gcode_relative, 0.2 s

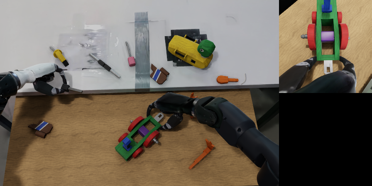R 455 -59 -33, -36 35 -87, 69 72 0, 52, tips 0 96 172, 1 165 187, -13 98 116, -31 103 119, -51 105 116. L 530 235 50, -15 -73 -66, 99 -17 -3, 17, tips 37 94 173, 37 132 182, 37 94 119, 53 96 115, 70 102 111. Camera 126 -17 905, 42 2 -91, 4 -100 0

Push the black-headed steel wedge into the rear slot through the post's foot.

T1 G91 G1 X0.0 Y0.0 Z0.0 A0.0 B0.0 C0.0 S1.6
T2 G91 G1 X-8.3 Y3.3 Z5.4 A-2.9 B1.2 C1.2 S0.0
